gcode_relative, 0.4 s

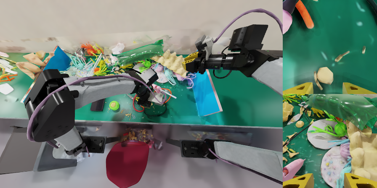R 380 -196 225, 47 74 -48, 84 -55 -1, 29. L 237 -39 29, -11 -38 -92, -97 24 2, 27. Camera 57 -3 550, 42 3 -91, 4 -100 -2

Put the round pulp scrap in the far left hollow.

T1 G91 G1 X0.0 Y0.0 Z0.0 A0.0 B0.0 C0.0 S29.3
T2 G91 G1 X-1.0 Y-5.3 Z-15.0 A0.0 B0.0 C0.0 S27.9
